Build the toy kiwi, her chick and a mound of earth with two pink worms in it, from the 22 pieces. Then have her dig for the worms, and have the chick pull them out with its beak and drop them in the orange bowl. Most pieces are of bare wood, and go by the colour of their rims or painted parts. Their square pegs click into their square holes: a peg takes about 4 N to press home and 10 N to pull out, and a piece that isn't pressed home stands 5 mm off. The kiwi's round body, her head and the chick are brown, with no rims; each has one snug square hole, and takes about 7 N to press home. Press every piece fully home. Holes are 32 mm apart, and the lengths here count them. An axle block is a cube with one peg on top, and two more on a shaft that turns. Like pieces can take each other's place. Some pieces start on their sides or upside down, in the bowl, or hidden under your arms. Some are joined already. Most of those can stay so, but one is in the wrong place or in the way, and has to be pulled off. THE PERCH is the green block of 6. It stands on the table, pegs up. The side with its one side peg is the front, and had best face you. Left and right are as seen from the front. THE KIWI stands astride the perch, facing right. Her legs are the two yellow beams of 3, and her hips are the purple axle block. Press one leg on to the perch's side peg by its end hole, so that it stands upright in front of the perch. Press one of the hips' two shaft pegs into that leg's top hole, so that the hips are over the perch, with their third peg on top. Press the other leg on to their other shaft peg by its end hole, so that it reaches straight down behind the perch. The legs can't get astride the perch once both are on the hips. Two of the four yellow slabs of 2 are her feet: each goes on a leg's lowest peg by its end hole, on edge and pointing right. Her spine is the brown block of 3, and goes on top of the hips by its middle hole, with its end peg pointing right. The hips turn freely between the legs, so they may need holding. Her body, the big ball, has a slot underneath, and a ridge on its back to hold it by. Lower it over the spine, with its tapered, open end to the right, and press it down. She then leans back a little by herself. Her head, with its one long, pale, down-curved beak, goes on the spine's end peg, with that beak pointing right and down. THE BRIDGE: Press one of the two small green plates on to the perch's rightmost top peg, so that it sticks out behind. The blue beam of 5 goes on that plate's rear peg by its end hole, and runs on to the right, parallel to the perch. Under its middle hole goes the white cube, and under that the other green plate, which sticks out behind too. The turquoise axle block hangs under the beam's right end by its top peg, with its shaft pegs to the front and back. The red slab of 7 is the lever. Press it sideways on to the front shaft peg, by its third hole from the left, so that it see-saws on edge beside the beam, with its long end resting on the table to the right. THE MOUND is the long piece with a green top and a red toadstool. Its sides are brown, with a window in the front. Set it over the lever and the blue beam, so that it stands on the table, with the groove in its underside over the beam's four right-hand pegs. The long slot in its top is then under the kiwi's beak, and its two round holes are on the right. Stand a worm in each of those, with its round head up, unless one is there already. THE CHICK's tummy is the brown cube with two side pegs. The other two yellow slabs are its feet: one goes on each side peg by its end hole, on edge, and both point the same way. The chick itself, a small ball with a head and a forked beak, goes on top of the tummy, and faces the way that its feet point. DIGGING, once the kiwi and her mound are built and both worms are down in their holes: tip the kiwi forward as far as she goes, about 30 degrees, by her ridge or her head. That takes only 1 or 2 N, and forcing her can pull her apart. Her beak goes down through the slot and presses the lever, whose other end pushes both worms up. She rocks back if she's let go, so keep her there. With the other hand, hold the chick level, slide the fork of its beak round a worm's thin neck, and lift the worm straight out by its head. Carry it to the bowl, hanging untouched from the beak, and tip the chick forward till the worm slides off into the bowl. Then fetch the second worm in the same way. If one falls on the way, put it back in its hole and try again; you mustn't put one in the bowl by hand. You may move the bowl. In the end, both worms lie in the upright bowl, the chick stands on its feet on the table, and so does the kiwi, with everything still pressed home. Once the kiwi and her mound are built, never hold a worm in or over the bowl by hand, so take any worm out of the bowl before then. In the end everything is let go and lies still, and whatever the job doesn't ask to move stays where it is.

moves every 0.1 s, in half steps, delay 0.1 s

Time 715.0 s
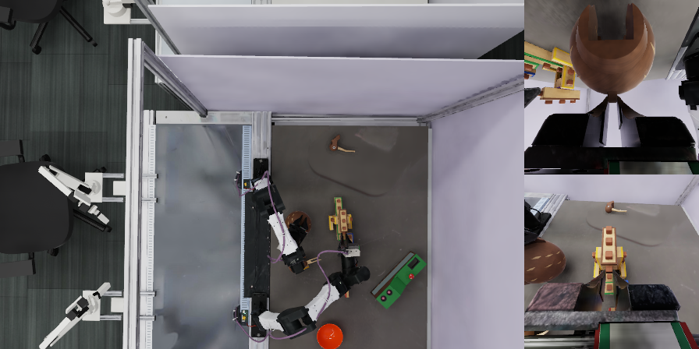C588 R574976200495526596600499506013 L531974215525587542414500551013

L500494502
L500494502
L500494502
L500500502
L500506504498500502490
L500512504
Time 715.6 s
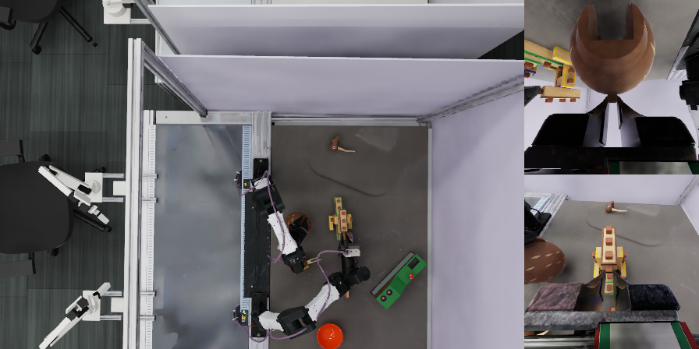C588 R574976200495526596600499506013 L531973216526587542414501551013

L502518502
L504522498496498502490
L506524496494498502490
L506524496494498504490
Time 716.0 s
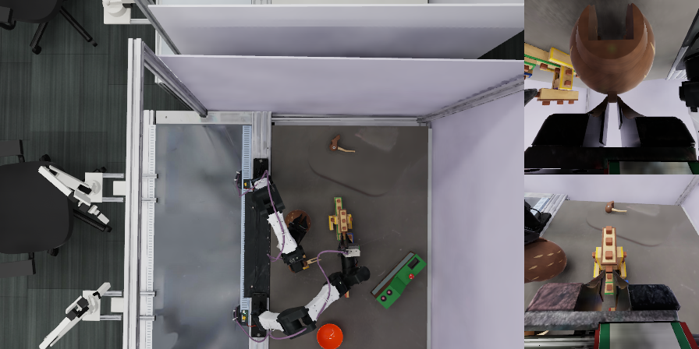C588 R574976200495526596600499506013 L531975217526587543414500551013

L504526496494498504490
L504524496494498504490
L504526496496498504490
L504526496496500504490
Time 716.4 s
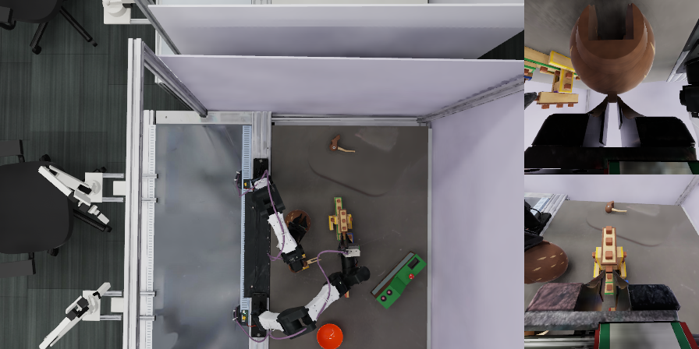C588 R574976200495526596600499506013 L531978217526587542414501551013

L504526496496500504490
L504522496496500506490
L504522496498498506490
L500500500500500500490
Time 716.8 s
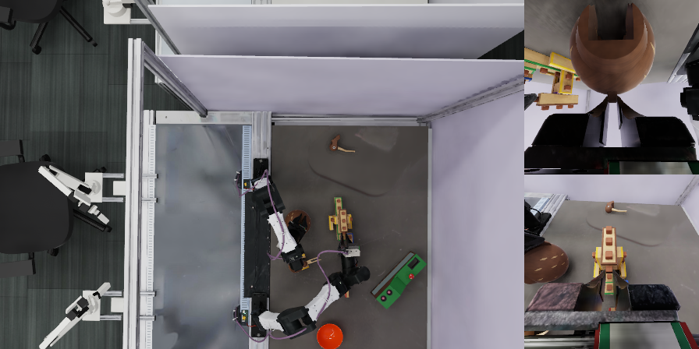C588 R574976200495526596600499506013 L531978217526587541414501552013

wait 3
L502500502500500500536
L502500502500500500536
L502500502500500500532
L500504500
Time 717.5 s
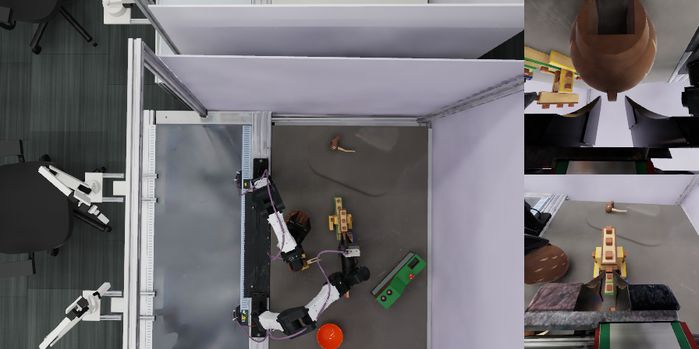C588 R574976200495526596600499506013 L531978217527587541415502552046

L498508500
L498508498
L498508498
L498508498
L498508498
L498508498
L498508498
L498506498
L498506496
L496498492
L494492488
L490476482498498504500
L486462476496496502500
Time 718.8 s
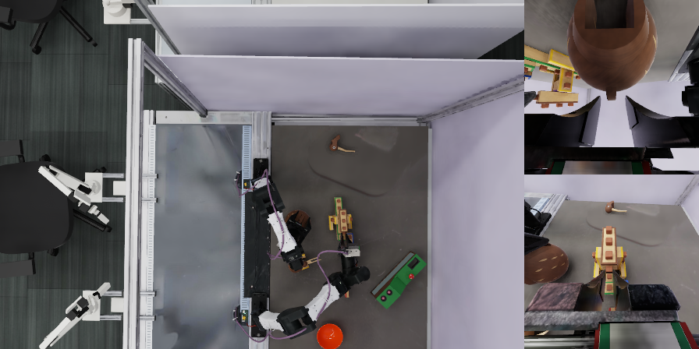C588 R574976200495526596600499506013 L531977218527586543415501552047

L483450472488490502500
L480450476484486502500
L480454490478478504500
L480458498470472503500
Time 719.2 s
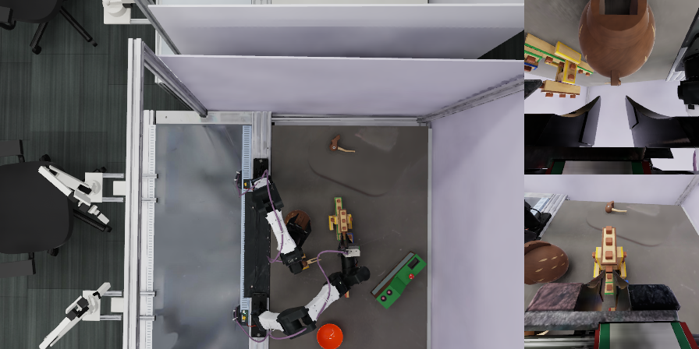C588 R574976200495526596600499506013 L531971215527588540413505549047

L482458504464466501500
L486458506458462501500
L490460506456460501500
L488464502456460501500
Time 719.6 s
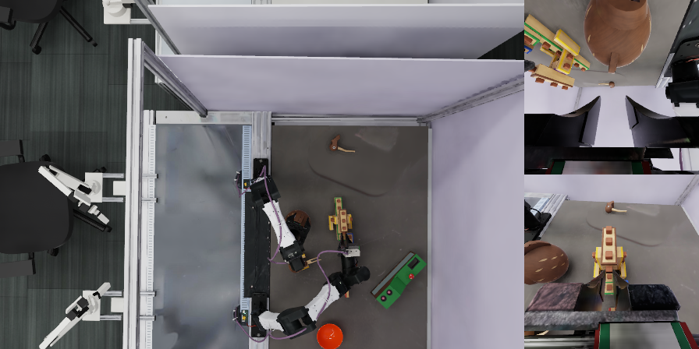C588 R574976200495526596600499506013 L529964217524592531408512536047

L486464500454460501500
L486464496454462501500
L488462496452462501500
L488460494452462501500
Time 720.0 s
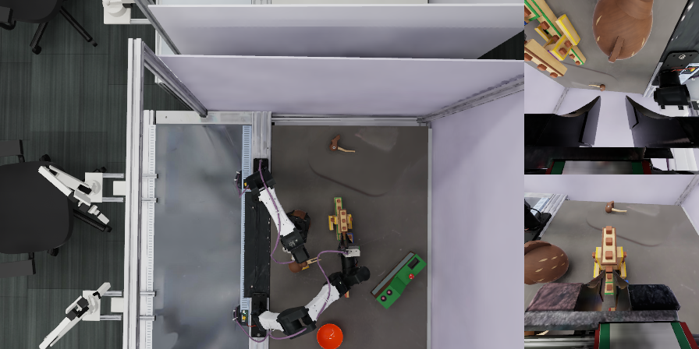C588 R574976200495526596600499506013 L527959221522596518403519516047

L488460492450462501500
L488458490450464501500
L486460488450464501500
L486462486452464503500
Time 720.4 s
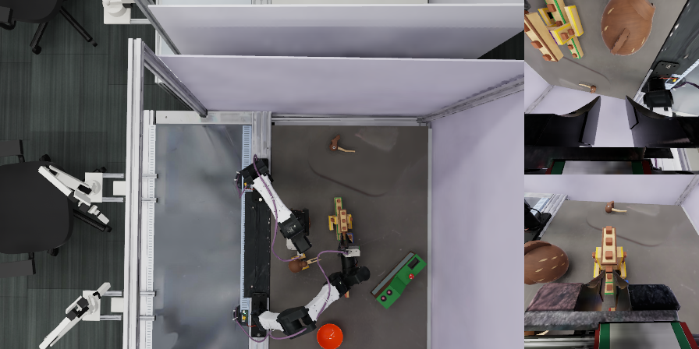C588 R574976200495526596600499506013 L526954225522598504403522495047

L488470482456462507500
L490478480458460511500
L492490476464458517500
L492496474466458521500
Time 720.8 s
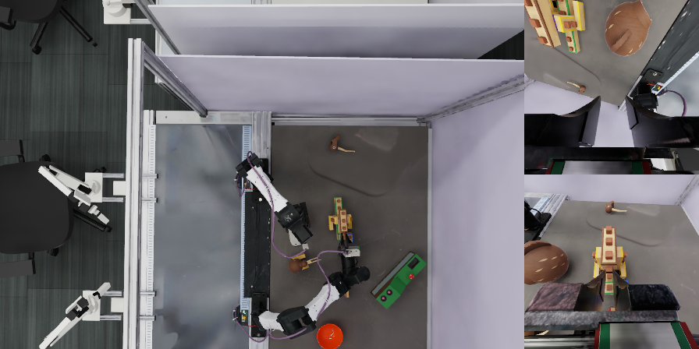C588 R574976200495526596600499506013 L523950227521598493405518474047

L491500470468456523500
L491502470470456525500
L491502468472456525500
L491502468472458525500
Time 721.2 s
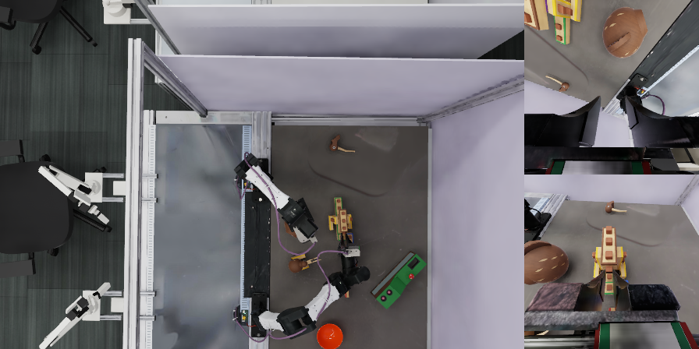C588 R574976200495526596600499506013 L522951228514598488412507453047

L495502468476466522500
L497502468478474518500
L499502470482484514500
L503502470486492510500
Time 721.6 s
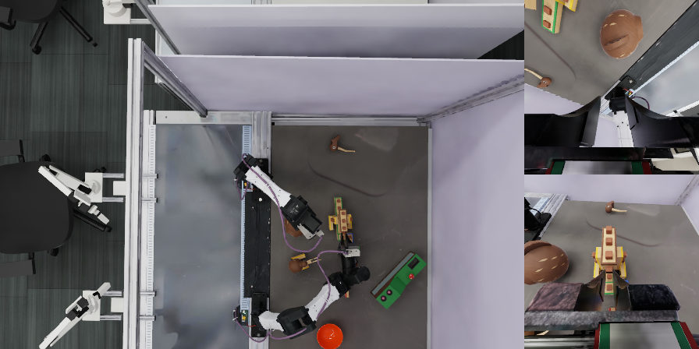C588 R574976200495526596600499506013 L520951228509598483422496438047

L505502472488496506500
L505502472490498506500
L507502472490498504500
L507502472490498504500
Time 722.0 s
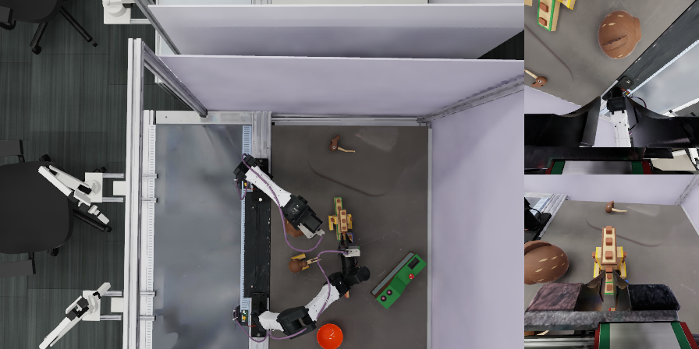C588 R574976200495526596600499506013 L520951228508598483423495437047

L507502474490498504500
L507502474490500504500
L507502474490500504500
L507502474490500504500
L507502474490500504500
L507502474490500504500
L507502474490500504500
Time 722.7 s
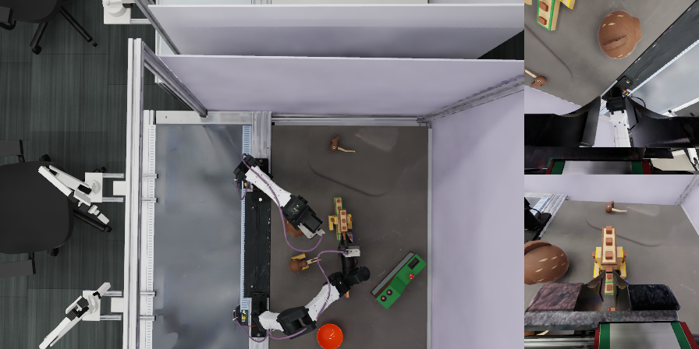C588 R574976200495526596600499506013 L520951227508598482423494436047

L510502476490500502500
L512500478492500500500
L512498484494498498500
L510498490
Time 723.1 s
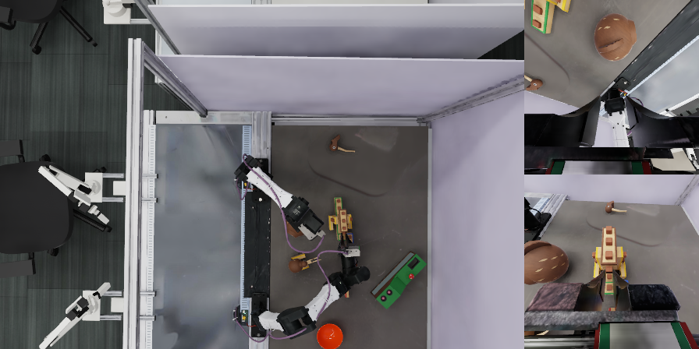C588 R574976200495526596600499506013 L520952226505598480423491437047

L508496492
L508496492
L510496492
L508496492
L508496492
L508496492
L510496492
L510496492
L508496492496496500500
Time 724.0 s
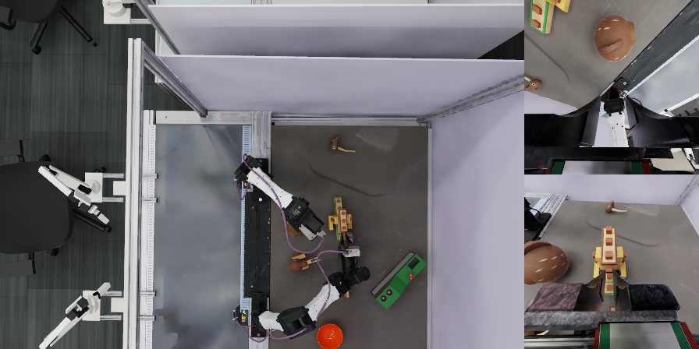C588 R574976200495526596600499506013 L520952225505598480424491436047

L506496494494492502500
L504498494490480508500
L502496494488472512500
L500498492486464518500
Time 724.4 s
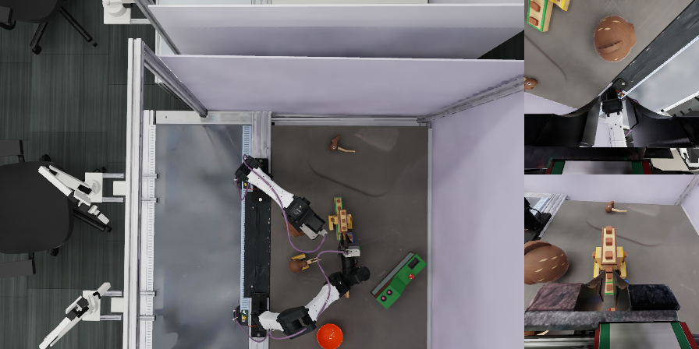C588 R574976200495526596600499506013 L520952225503598478427487432047

L498498488484462522500
L496498488484458524500
L494496488483458526500
L494496488483458526500
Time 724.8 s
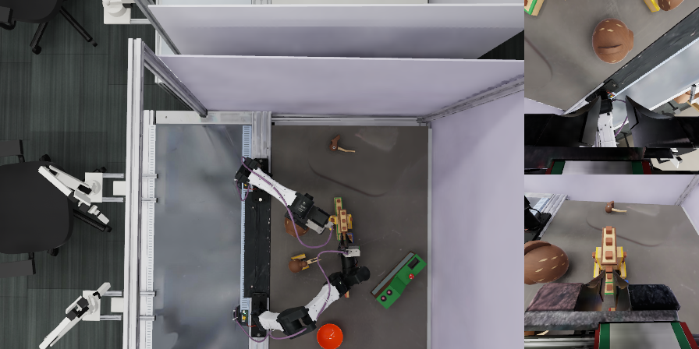C588 R574976200495526596600499506013 L521952225500596472444477421047

L492496488483458528500
L492496486485458530500
L492496486485458532500
L494496486485458532500
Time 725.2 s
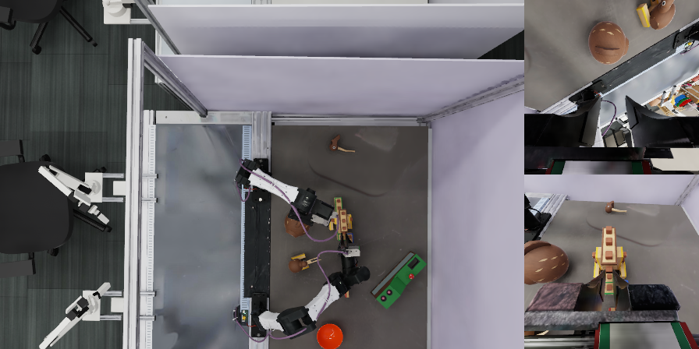C588 R574975200495526596600499506013 L521950223497593464465465413047

L492494488483458534500
L494498488485460536500
L498500488485462538500
L502510488489464542500
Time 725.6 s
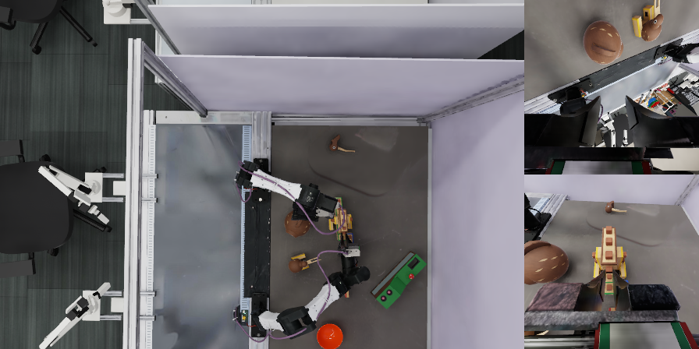C588 R574975200495526596600499506013 L522950222494590456489456411047

L504518488491466544500
L504528488493470548500
L504532488493472550500
L506534490495472550500
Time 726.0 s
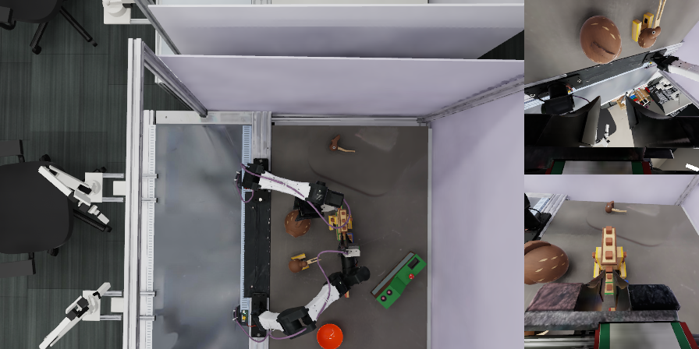C588 R574975200495526596600499506013 L525954221483586451516454413047

L508532490495472548500
L508530492495470548500
L510530492495470546500
L508530494493470548500
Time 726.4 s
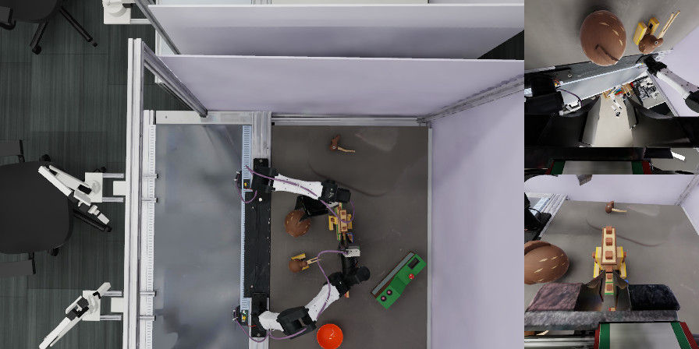C588 R574975200495526596600499506013 L527959221473581448536459416047

L508530494493470548500
L508528494493470548500
L508526494495470548500
L508524494495470548500
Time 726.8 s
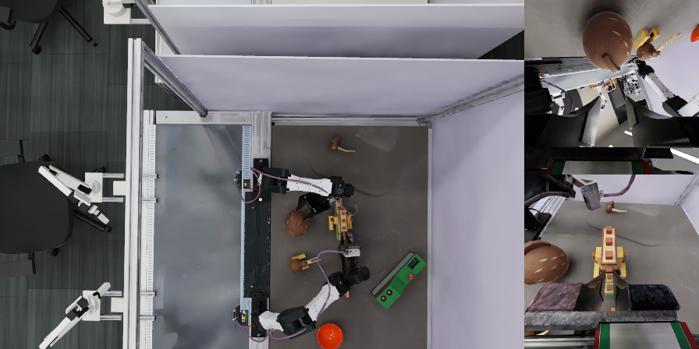C588 R574975200495526596600499506013 L530965221464574443556468423047

L506524496495470548500
L506522498493470548500
L504518498493472544500
L502512496495476538500
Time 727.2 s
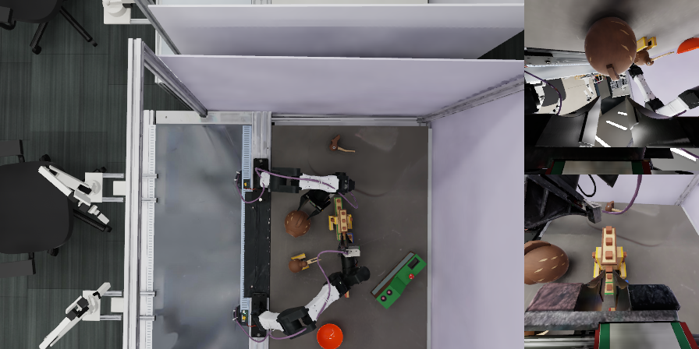C588 R574975200495526596600499506013 L532970221458565436571480433047

L498506496495480532500
L498504496495480530500
L498506498495480532500
L498506498497482532500
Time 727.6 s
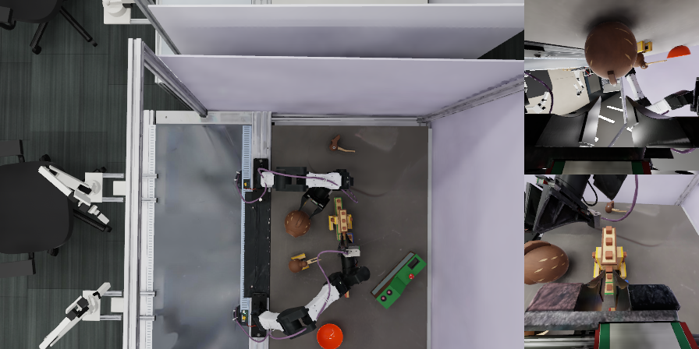C588 R574975200495526596600499506013 L533973221457559432579489440047

L498504496497484528500
L496498496496490522500
L492494496496492518500
L492492496496494516500
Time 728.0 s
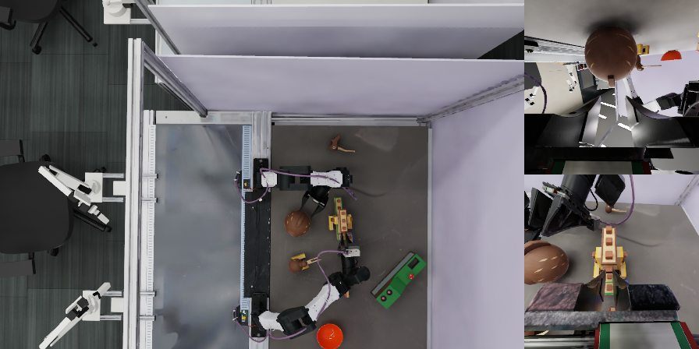C588 R574975200495526596600499506013 L534975221456555429583495445047

L490490496496494514500
L490490496496496514500
L490492498496496512500
L490492498496496512500
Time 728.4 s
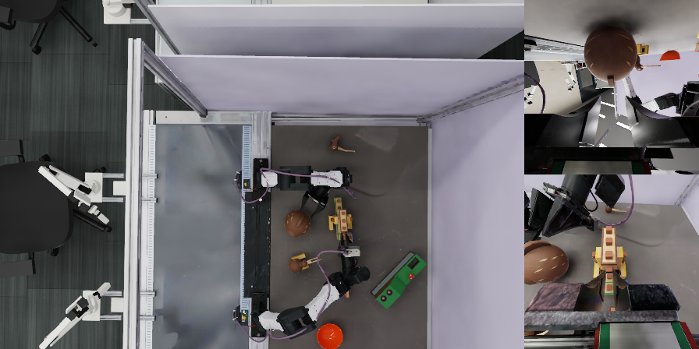C588 R574975200495526596600499506013 L534975221456554428584496446047

L490492498496496512500
L490490498498498512500
L490490498498498512500
L490490498498498512500
L490490498498498512500
L490490498498498512500
L490490498498498512500
L490490498498498512500
L490492498498498510500
L492492498498498508500
L494496498
L498496498
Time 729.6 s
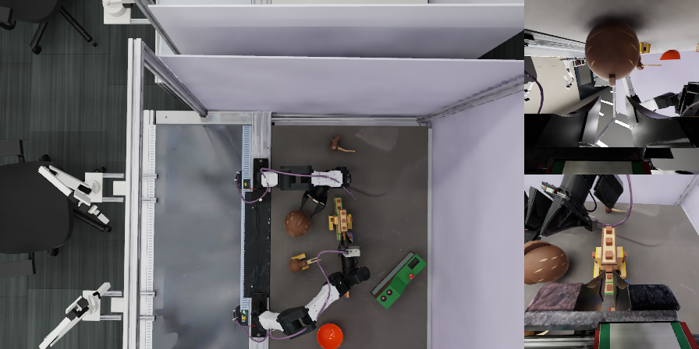C588 R574975200495526596600499506013 L533974221455552427585499447047

hold
hold
L494500496498500502482
L492500490498498502482
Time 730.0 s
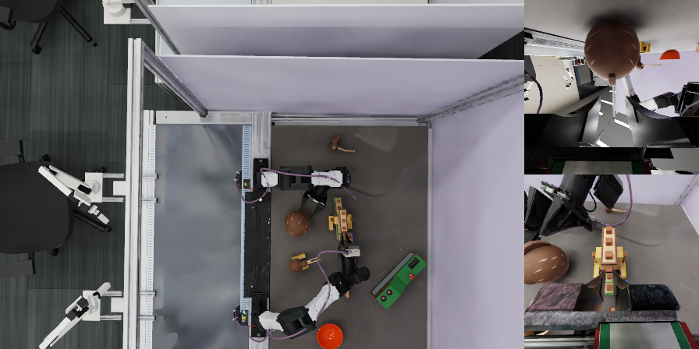C588 R574975200495526596600499506013 L533974221455551427585499447045

L490504486498498502487
L492506482
L494506482
L494508478500502494500
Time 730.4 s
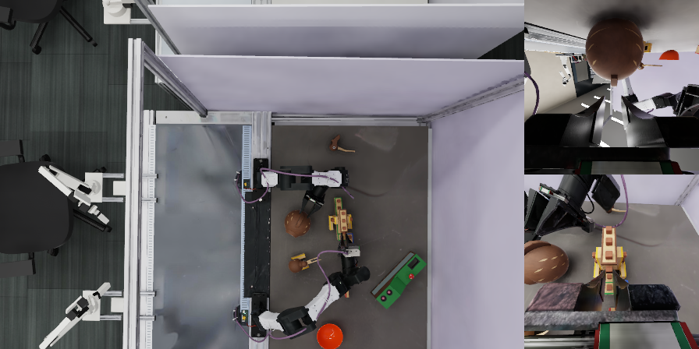C588 R574975200495526596600499506013 L532974220454549426586503449030

L494506480500502492500
L496506480500502490500
L496508482500502490500
L496508480498502488500
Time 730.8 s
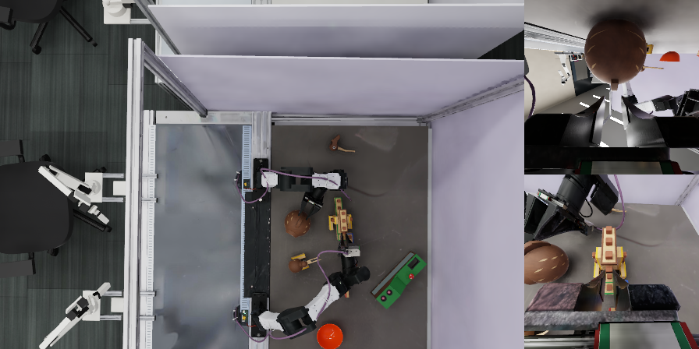C588 R574975200495526596600499506013 L531976218453548426586505449030

L494506480498502488500
L496506480498502488500
L496504480500502486500
L496504478500502486500
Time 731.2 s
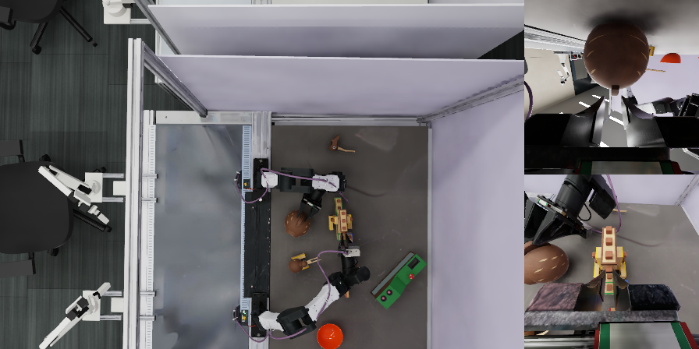C588 R574975200495526596600499506013 L529977216453547426586506449030

L496502482498502486500
L500498486498502486500
L502496492498502486500
L502496492498502486500
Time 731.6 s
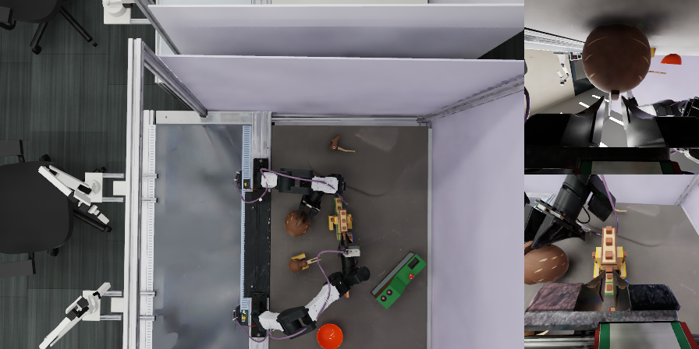C588 R574975200495526596600499506013 L529978214453548426586506449030

L502496492498504486500
L502494494498504486500
L502494494498504486500
L502494494498504486500
L502494494498504486500
L502494494498504486500
L502494494498504486500
L502494494498502488500
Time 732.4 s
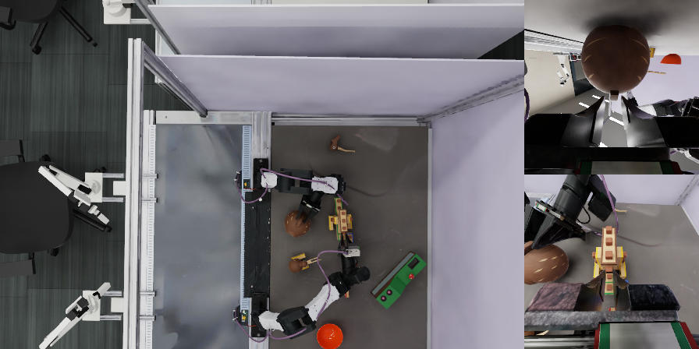C588 R574975200495526596600499506013 L529978214453548426586505449030

L502496496500502490500
hold
hold
L500500500500500498470
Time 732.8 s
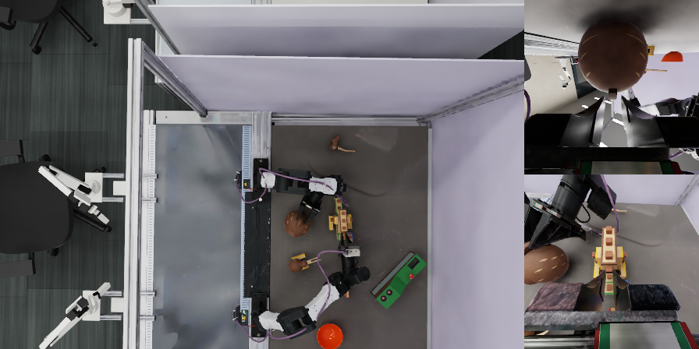C588 R574975200495526596600499506013 L529978214455550426586501448030

L500500500500500500470
L500500500500500500481
L500500500500500500488
L500500500500500500488
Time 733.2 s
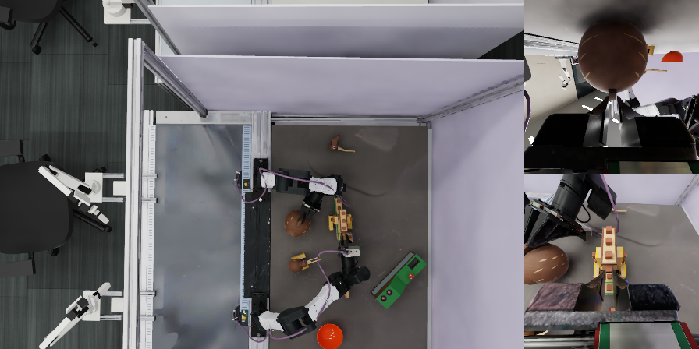C588 R574975200495526596600499506013 L529978214455550426586501448013

L500500500500500500488
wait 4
L500494500
L500488500
L504470500500500498490
L510454500500500494490
L524428498500498486490
L534408497500494480490
L546392497497492472490
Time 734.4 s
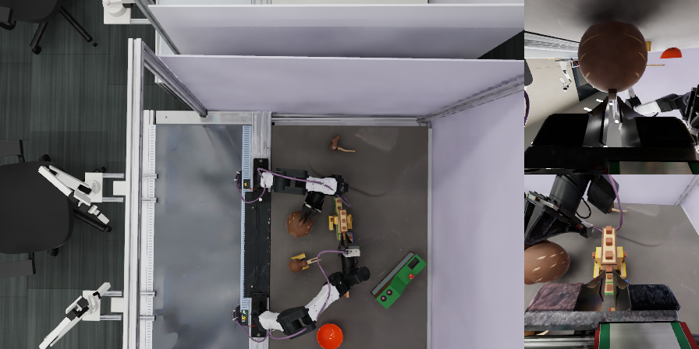C588 R574975200495526596600499506013 L531973213459552425586494449013

L550386499497490468490
L550378501495488464490
L548372501495486462490
L536364503493484460490
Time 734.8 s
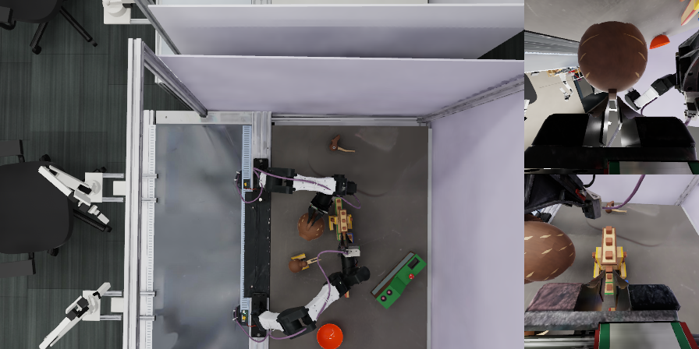C588 R574975200495526596600499506013 L539958212472559424583476451013

L532358505493484458490
L524356508491482458490
L518354508489482458490
L526360509487480462490
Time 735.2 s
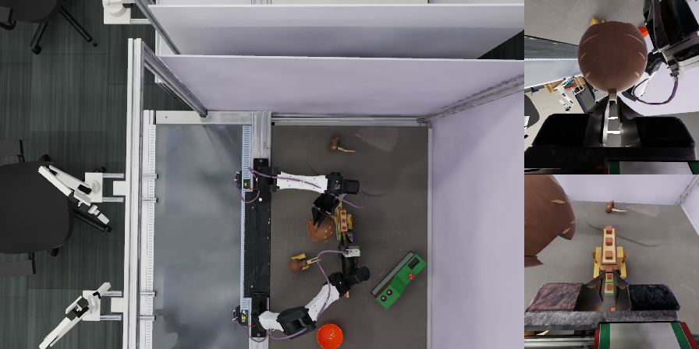C588 R574975200495526596600499506013 L544939212491562422578456456013

L536362511485476466490
L564370515482470476490
L586376518478466482490
L600392522474466493490
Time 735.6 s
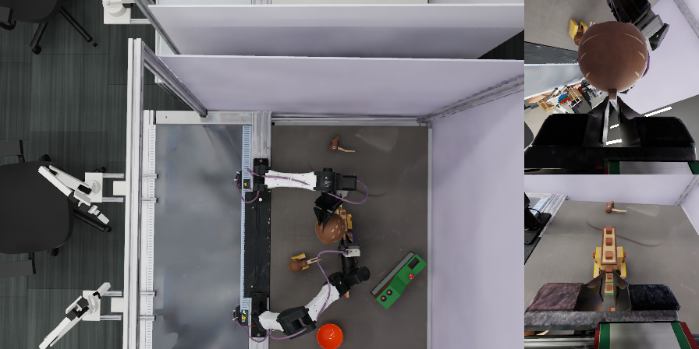C588 R574975200495526596600499506013 L548920214510560420574442466013

L612414524474466502490
L606454524474470516490
L594480522476474522490
L574510519479480528490
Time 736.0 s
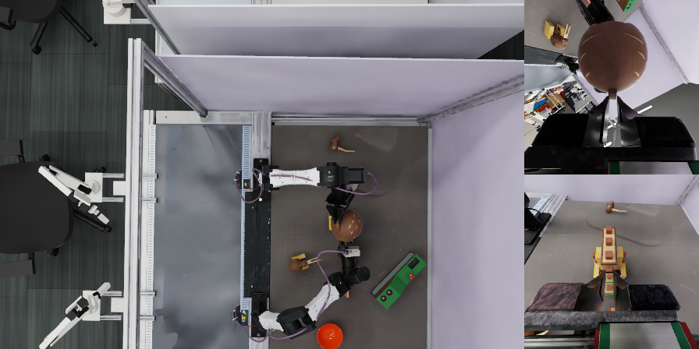C588 R574975200495526596600499506013 L561910218521554419581444484013

L562530517481484532490
L552544515483488534490
L548560515483488540490
L544570515483488544490
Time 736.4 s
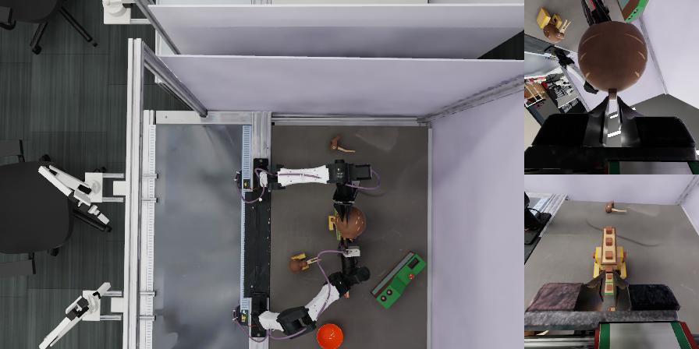C588 R574975200495526596600499506013 L567916220518555418591460493013

L540574515483488546490
L534570515483488544490
L530564513483488540490
L524544512485490530490
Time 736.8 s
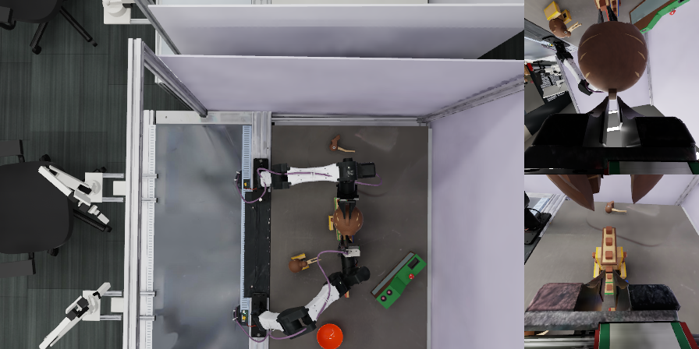C588 R574975200495526596600499506013 L570928221509556417599483499013

L522536510486490522490
L522530510486492516490
L520532510486492514490
L522524510486494510490
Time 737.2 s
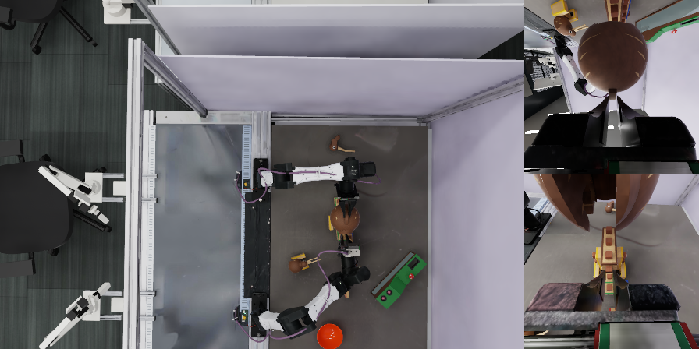C588 R574975200495526596600499506013 L571935222504555417600496502013

L522522508488494506490
L522518508488494502490
L520518506488494502490
L520516506488494500490
